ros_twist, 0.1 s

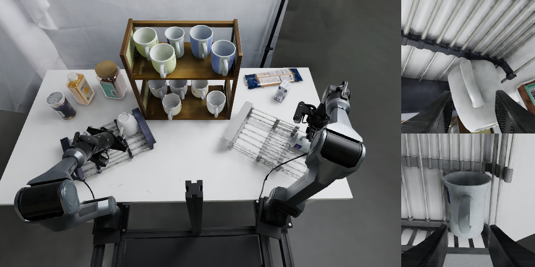R 267 -463 133, 0 -9 -100, 87 -48 4, 39. L 292 305 88, 62 -9 -78, 44 86 25, 40. Camera -162 -22 900, 49 -2 -87, -2 -100 0

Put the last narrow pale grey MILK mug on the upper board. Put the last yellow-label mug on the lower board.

right_twist: {linear: {x: 0.000, y: 0.000, z: 0.000}, angular: {x: 0.00, y: 0.00, z: 0.00}}
right_gripper: {position: 0.039}
left_twist: {linear: {x: 0.004, y: 0.016, z: -0.014}, angular: {x: -0.24, y: 0.08, z: 0.29}}
left_gripper: {position: 0.040}
